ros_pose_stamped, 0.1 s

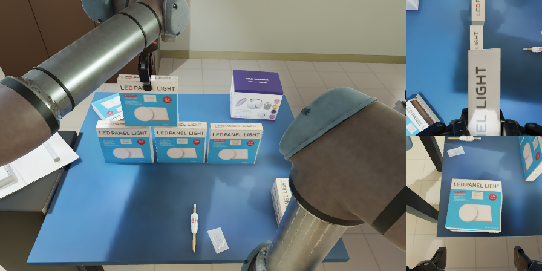R 386 -542 275, 0 31 -95, 100 -2 0, 87. L 627 92 343, -2 1 -100, -100 1 2, 37. Camera -116 -31 837, 72 -5 -69, -3 -100 4
right_pose: {position: {x: 0.3858, y: -0.5421, z: 0.2750}, orientation: {x: -0.706, y: -0.691, z: -0.111, w: 0.110}}
right_gripper: {position: 0.0871}
left_pose: {position: {x: 0.6268, y: 0.0924, z: 0.3427}, orientation: {x: 0.703, y: -0.711, z: -0.011, w: 0.006}}
left_gripper: {position: 0.0373}

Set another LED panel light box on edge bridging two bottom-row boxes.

right_pose: {position: {x: 0.3858, y: -0.5423, z: 0.2750}, orientation: {x: -0.706, y: -0.691, z: -0.112, w: 0.110}}
right_gripper: {position: 0.0872}
left_pose: {position: {x: 0.6254, y: 0.0931, z: 0.3418}, orientation: {x: 0.701, y: -0.713, z: -0.006, w: 0.001}}
left_gripper: {position: 0.0362}
